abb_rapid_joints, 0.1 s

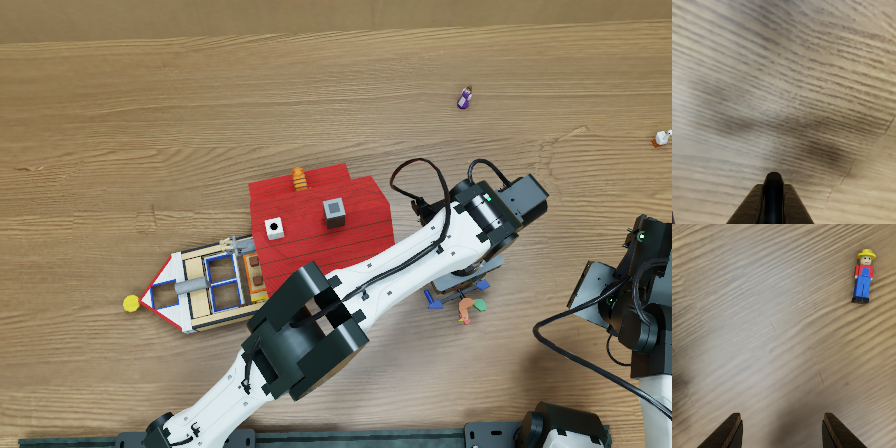R joints -14 50 51 -66 5 11, 189 -315 193, 38 -21 -90, -45 -89 1, 34. L joints -57 136 120 -71 3 -79, 249 -151 65, -2 -6 -100, 37 -93 5, 8. Camera 34 36 906, 34 -1 -94, -3 -100 0
T_ROB_R: MoveAbsJ [-13.7,49.5,51.0,-65.6,5.5,11.2], vmax, fine, tool0;
T_ROB_R: g_MoveTo 33.5;
T_ROB_L: MoveAbsJ [-56.8,136.4,119.9,-71.4,3.1,-78.9], vmax, fine, tool0;
T_ROB_L: g_MoveTo 8.0;

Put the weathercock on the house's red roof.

T_ROB_R: MoveAbsJ [-6.2,51.3,60.7,-72.5,8.4,2.3], vmax, fine, tool0;
T_ROB_R: g_MoveTo 33.2;
T_ROB_L: MoveAbsJ [-53.3,129.5,123.0,-72.6,21.0,-62.1], vmax, fine, tool0;
T_ROB_L: g_MoveTo 0.0;
